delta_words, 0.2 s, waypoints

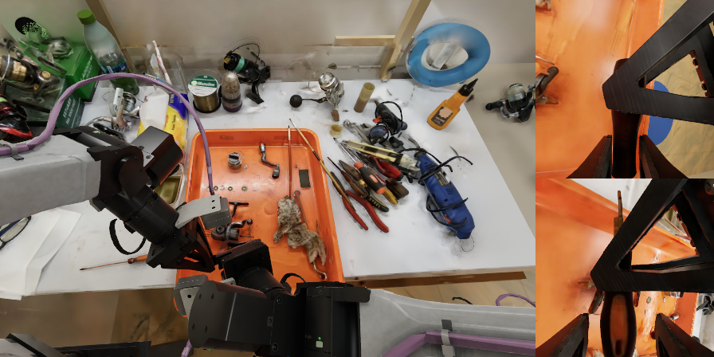R -48 454 95, -44 69 57, -17 -69 70, 42. L -88 461 91, 60 70 -40, 19 -61 -77, 17. Camera 567, 2 88 47, 100 -3 0

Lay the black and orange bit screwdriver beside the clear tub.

R right 34 up 18 near 7 tipnear 1 cw 6 tipleft 4 open 1 L left 10 away 3 tipaway 2 cw 1 tipleft 1 close 17
